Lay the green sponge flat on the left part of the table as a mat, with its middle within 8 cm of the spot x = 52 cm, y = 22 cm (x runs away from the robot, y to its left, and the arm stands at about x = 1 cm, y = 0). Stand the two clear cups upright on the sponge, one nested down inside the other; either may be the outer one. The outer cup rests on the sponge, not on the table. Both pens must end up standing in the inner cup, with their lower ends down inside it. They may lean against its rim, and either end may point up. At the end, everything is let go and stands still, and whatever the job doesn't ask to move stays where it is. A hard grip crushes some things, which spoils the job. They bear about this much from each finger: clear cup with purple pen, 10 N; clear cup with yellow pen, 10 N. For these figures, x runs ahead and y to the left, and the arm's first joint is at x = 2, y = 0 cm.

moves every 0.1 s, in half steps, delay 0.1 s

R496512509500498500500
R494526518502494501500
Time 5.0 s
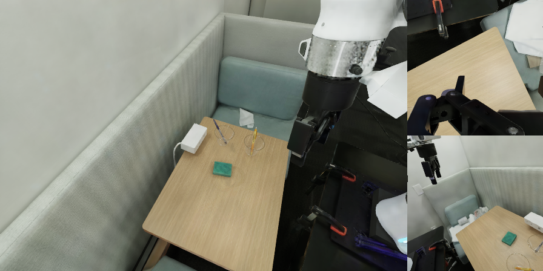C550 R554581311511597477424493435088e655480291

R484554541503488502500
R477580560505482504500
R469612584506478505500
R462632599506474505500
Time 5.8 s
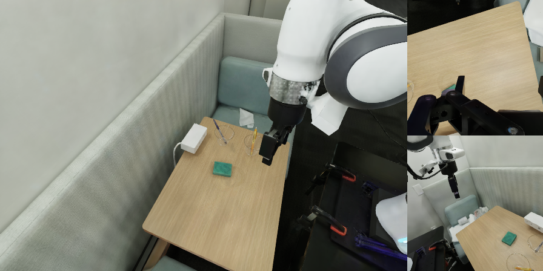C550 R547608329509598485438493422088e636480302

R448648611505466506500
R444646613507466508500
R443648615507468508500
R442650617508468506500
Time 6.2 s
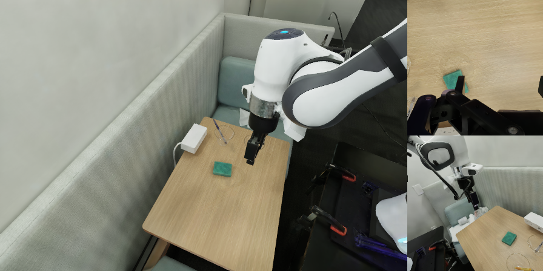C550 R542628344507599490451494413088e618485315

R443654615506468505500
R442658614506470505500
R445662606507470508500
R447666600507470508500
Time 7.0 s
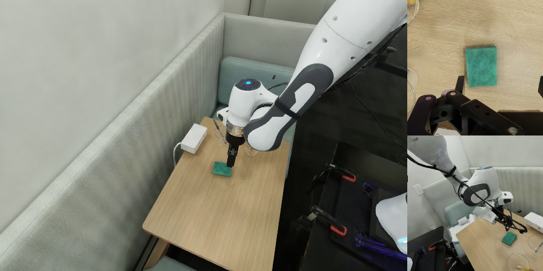C550 R533671368502600497478498403088e591512338

R479548522505488504500
R483522520505492504500
R484506518503494502500
R487500518503496502500
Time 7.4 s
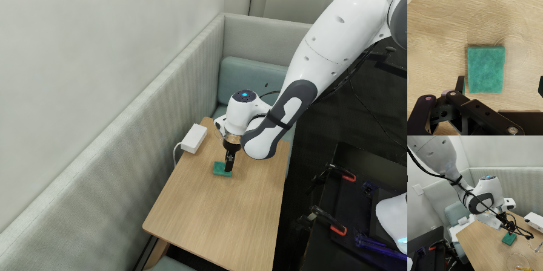C550 R531679369501600498482498402088e587520341

R491500516
R492500514
R495502514
R493502512
R495502514
R495502514
R495502514
R495502514
R495502514
R494502511
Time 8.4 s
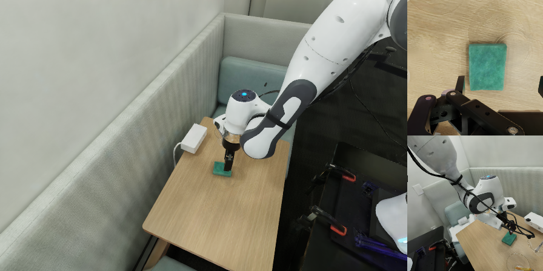C550 R530679370500600499483499401088e587520341

R496502509
R496504505
R498504503
hold
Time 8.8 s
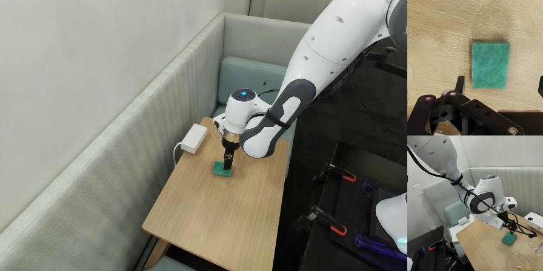C550 R530679371500600499484499401088e587520342

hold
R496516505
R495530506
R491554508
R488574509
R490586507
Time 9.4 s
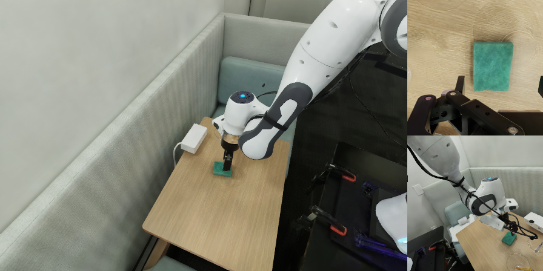C550 R530682372500600499484499401088e586524343

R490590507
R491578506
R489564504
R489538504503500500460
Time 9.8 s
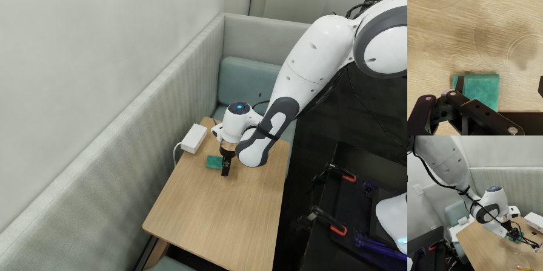C550 R530694372500600499484499401088e583533345

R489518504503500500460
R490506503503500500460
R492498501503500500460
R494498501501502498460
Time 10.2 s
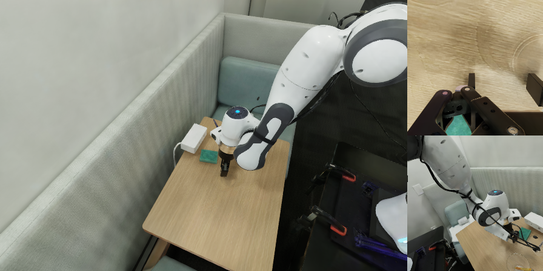C550 R529698373500600499484499401060e581537346

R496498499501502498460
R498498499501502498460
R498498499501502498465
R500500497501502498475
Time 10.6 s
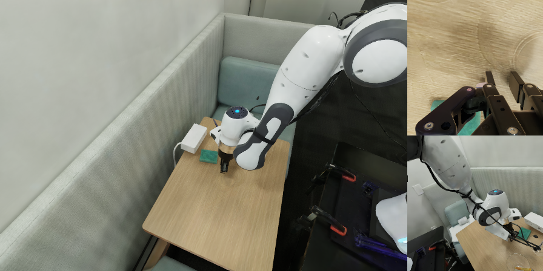C550 R528698373500600500484500401020e581537346

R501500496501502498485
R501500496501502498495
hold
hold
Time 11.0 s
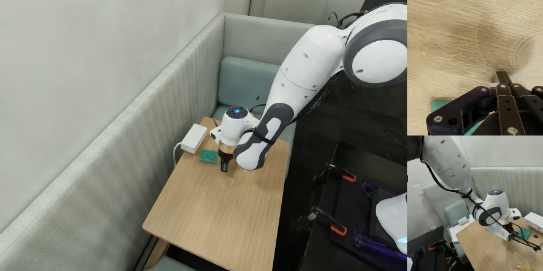C550 R528698373500600500484500401000e581537345

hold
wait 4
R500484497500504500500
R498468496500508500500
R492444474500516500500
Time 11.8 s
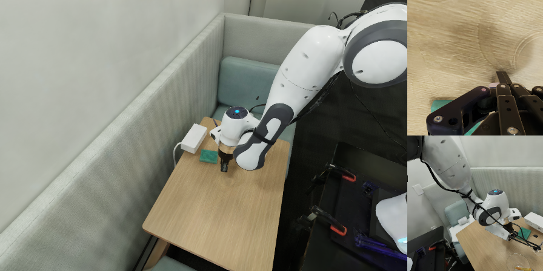C550 R528698373500600500484500401000e581537345

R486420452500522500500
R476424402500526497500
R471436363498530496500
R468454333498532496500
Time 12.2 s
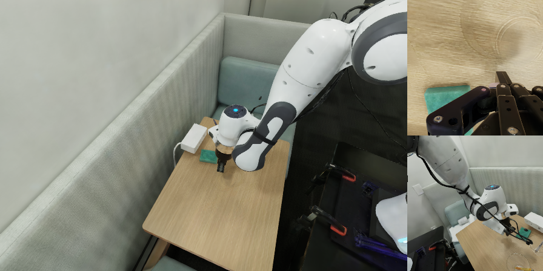C550 R524692367498600501476500403000e580533340

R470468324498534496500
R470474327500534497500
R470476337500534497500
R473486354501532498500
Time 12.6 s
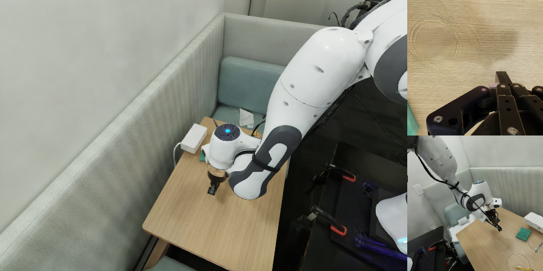C550 R516689340499600500462499407000e574529324

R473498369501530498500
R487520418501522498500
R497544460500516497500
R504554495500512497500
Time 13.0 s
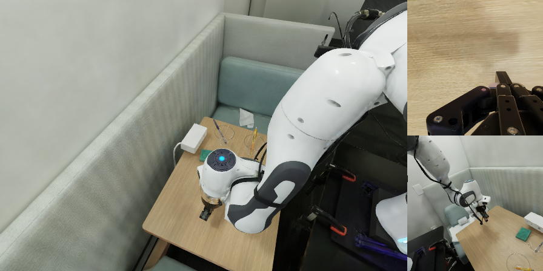C550 R511690319500600500452500412000e570530310

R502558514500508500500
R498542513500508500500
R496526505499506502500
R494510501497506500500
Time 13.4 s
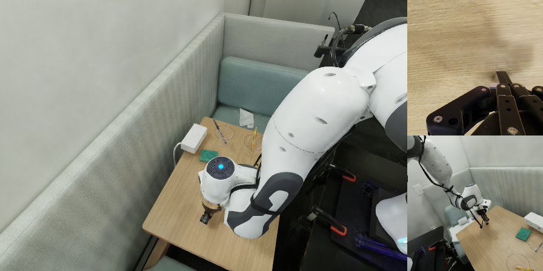C550 R512697321501600501451501413000e569535310

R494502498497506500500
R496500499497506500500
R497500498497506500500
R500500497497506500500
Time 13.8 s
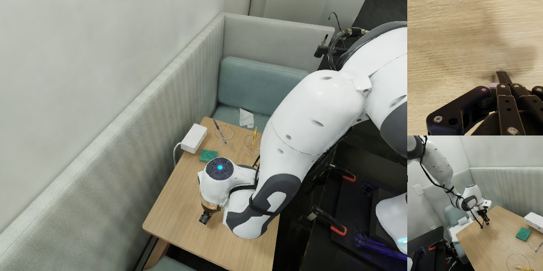C550 R512697321500600501451501413000e568536310

R500500497497506500500
R500488503499504502500
R501476508499504504500
R503452530501502508514
R509428547503500512512
R522416584505496516509
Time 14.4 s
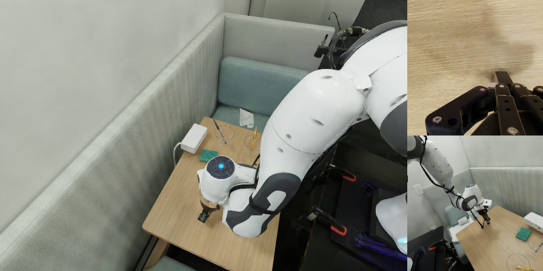C550 R510696323497600503451501413007e569535311

R534410614508492519500
R545420637510490520500
R551434649510490520500
R552444650508490519500
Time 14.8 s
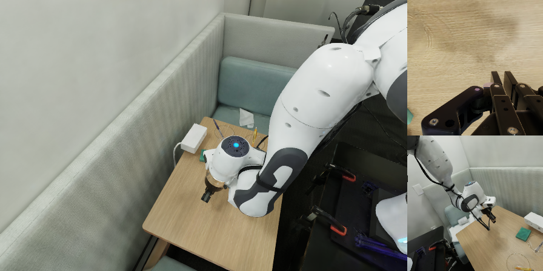C550 R511687341485599508453500412012e572529318

R549452645507490518500
R541456639504490518500
R534456634504490518500
R525464617506490519500
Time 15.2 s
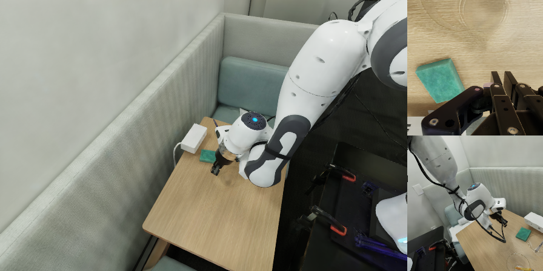C550 R517682366476596513457501410012e579527334

R518470602507490520500
R505484564506490519500
R493500532504492518500
R487508508502494511500
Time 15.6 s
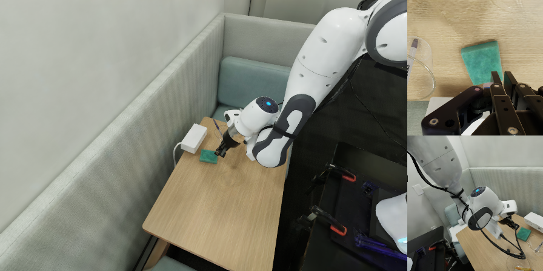C550 R521678382467593516460501408012e586528346

R485510496501496508500
R485504494499496504500
R488500496
R490496500
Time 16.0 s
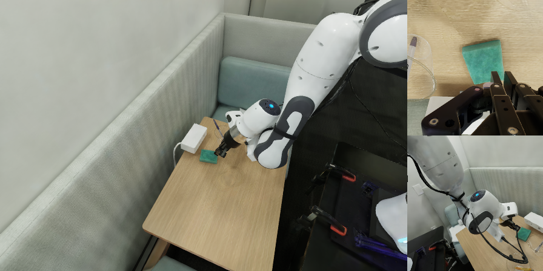C550 R520680383464592516461500408012e587530348

R493496500
R494498501
R496498499
R496498499
R496498499
R496498499
R496498499
R496498499
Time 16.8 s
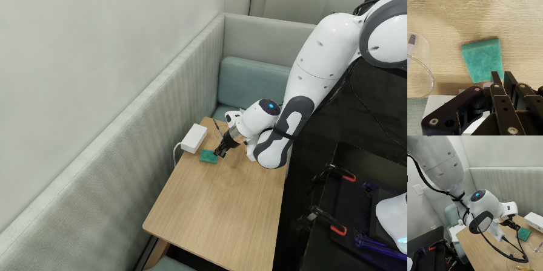C550 R519679382463592516462500408012e587530349

hold
hold
hold
hold
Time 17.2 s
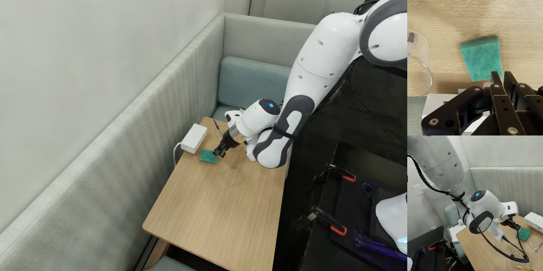C550 R519679383463592515462500407012e587530349

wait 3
R493516502
R488532503
R479548504
R475560506
R471564508
R470564510
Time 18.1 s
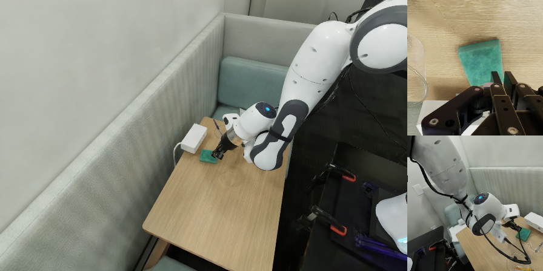C550 R517685383462591515462499407012e586535351

R470558510
R473554509
R478538506
R485522504
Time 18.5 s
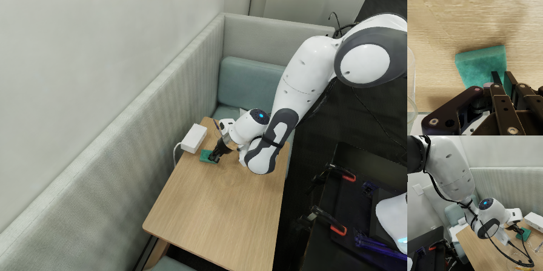C550 R514692384462591515462499407012e584543352

R489510492
R493504480
R494502468
R496502459
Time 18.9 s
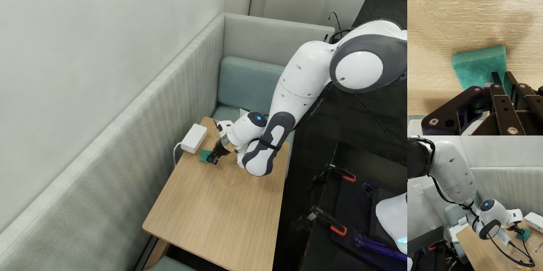C550 R512694383461591514463499407012e583546351

R499502454
R505500454
R509498459
R511496463504506498500
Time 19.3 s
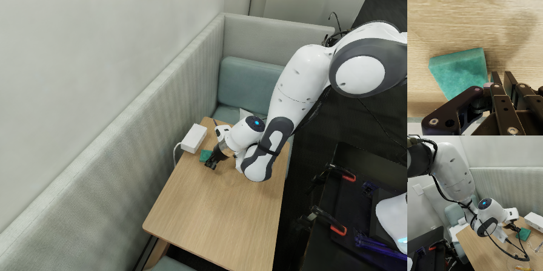C550 R510695377462591513465498407012e581546348

R511476478503506500500
R513458490503506500500
R513436502500504493540
R517418510499500484540
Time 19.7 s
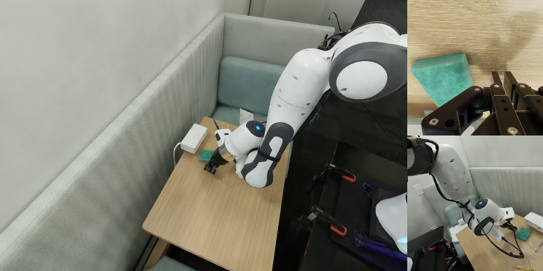C550 R510695373461591513465499406013e579545345

R519420514493490467540
R524428515489482452540
R524436518487476445540
R520442520486474442540
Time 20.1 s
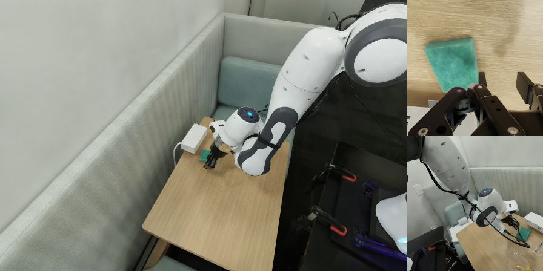C550 R510687375473596509470500405047e582536345

R515456516486476452536
R511468508489480462527
R509482502494488475517
R508492496496494485508
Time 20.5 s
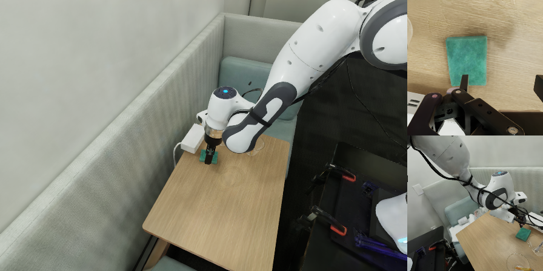C550 R511681379495600501481500402084e585530346

R509498492497498490500
R507500490498498493500
R506500492498498493500
R504498491
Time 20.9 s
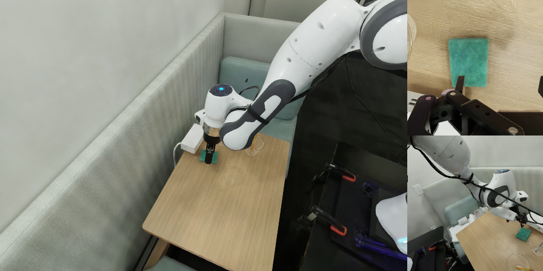C550 R512681379498600500483500401088e585530346

R503498492
R503498492
R503498492
R505498494
R505498494
R505498494
R503498492
R503498492
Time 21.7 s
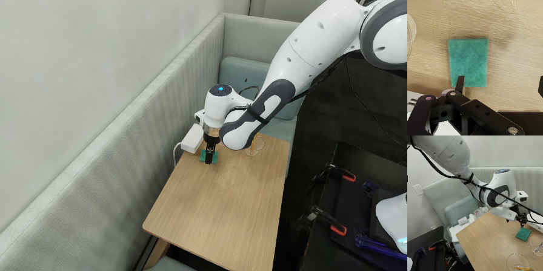C550 R512681379498600500484500401088e585530346

R502498494
R502498494
R504498495
R501498496
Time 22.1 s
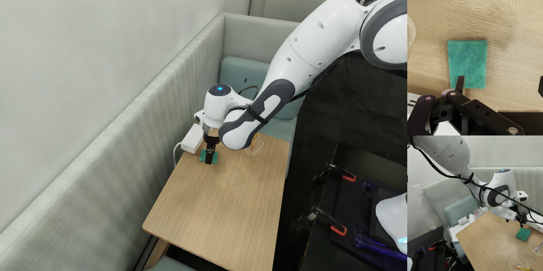C550 R512681378499600500484500401088e585530346

hold
hold
R501502508502496501500
R503504520503490502500
R503510540505480506500
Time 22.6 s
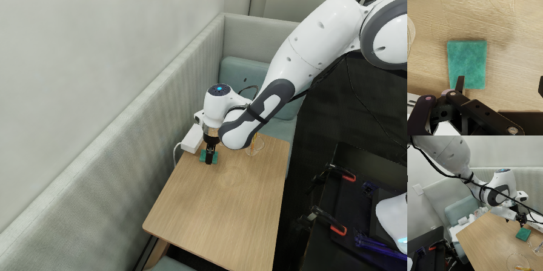C550 R513680378500600500485500401088e585531347

R504514558508472509500
R501524558507474510500
R495534549506478509500
R491544528503486510500
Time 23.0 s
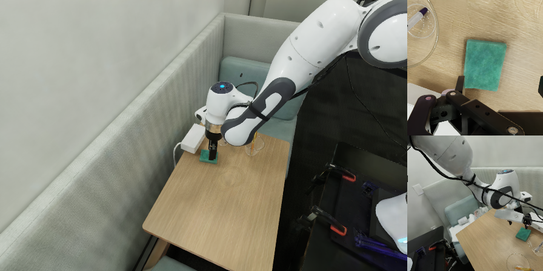C550 R515682386499600502497502400088e586532349

R483550512501492508500
R480552503501496508500
R480552503502498507500
R481552506502498507500
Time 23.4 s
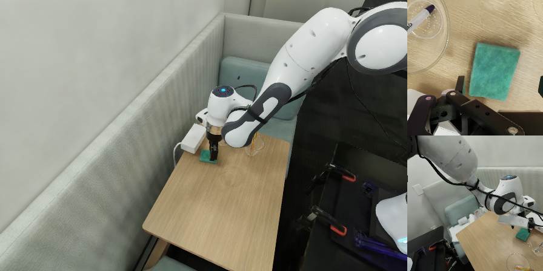C550 R515688388498600502501502400088e586538352

R481552506502500507500
R482550507504500505500
R482546507504500505500
R482534507504498505460
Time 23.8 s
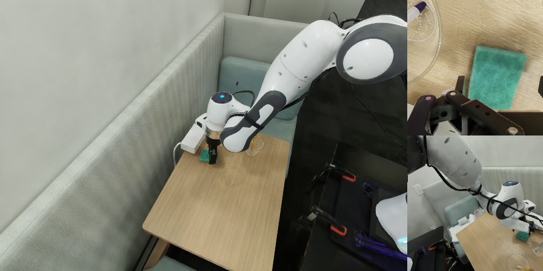C550 R515695388497600501501501400088e585543353

R484520508505498506460
R484510508505498506460
R487504508505498506460
R488502506504498505460
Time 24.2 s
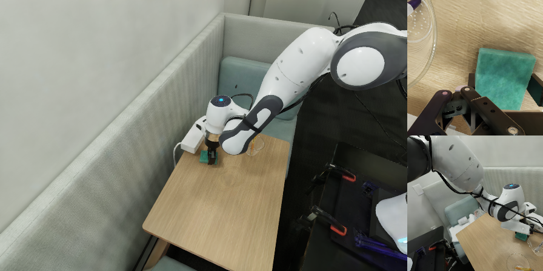C550 R514698388497600501501501400060e585547353

R489502504505498504460
R490502503505500504460
R490504503505500504460
R492504504505500504460
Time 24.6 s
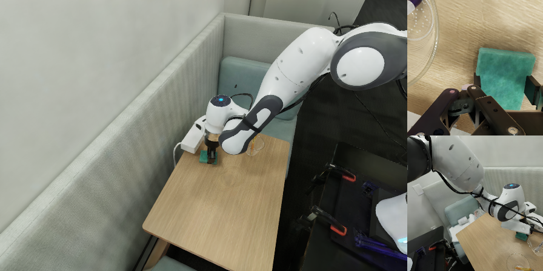C550 R513698388497600501501501400054e584547353

R492504504
R494504505
R494504505505500504490
R494502505
R498492493
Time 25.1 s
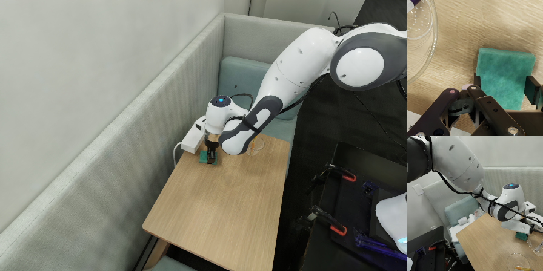C550 R513698388496600502501502400054e584547353

R500480480
R507462458
R517446435
R520440407503510500490
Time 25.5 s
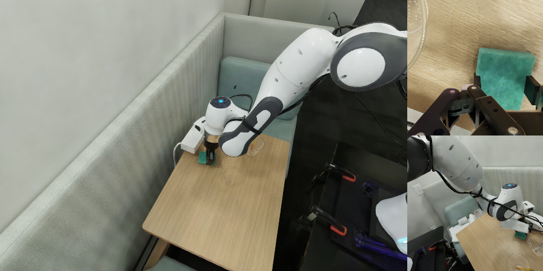C550 R512697385495600502502502400054e583546351

R523438390503520500490
R520446364503532500490
R518454343503540500490
R516460329503546500490
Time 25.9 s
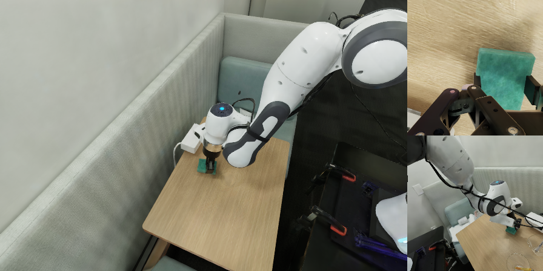C550 R511693369495600502494502400054e580538343

R513464324503548500490
R513464327503550500490
R511464333503552500490
R512476351503550502490
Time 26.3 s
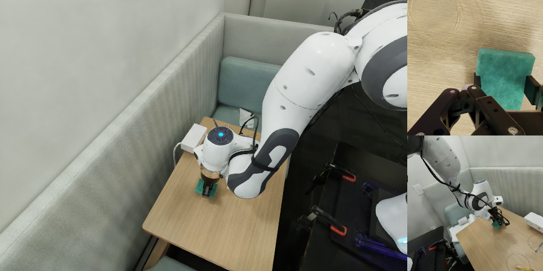C550 R510691341497600503474502404054e573533326

R512486368503546502490
R516512419503534502490
R518534466503522502490
R515544504503514502490
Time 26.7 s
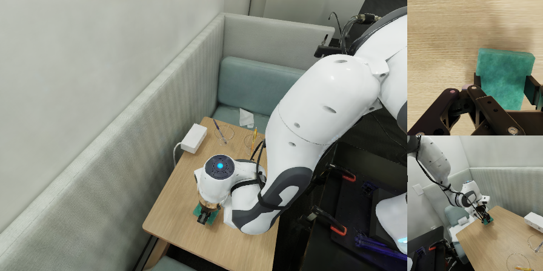C550 R509691320498600504457503410054e570531310

R512550521502510504490
R506536522502508504490
R499522514502508504490
R496508509500508503490
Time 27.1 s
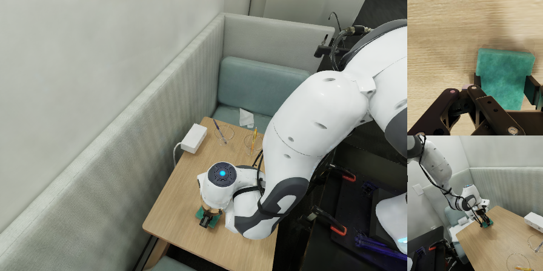C550 R512697320499600505455504411053e568535308

R494500508500508503490
R497498508500506503490
R500498507500506503490
R502500507500506503490
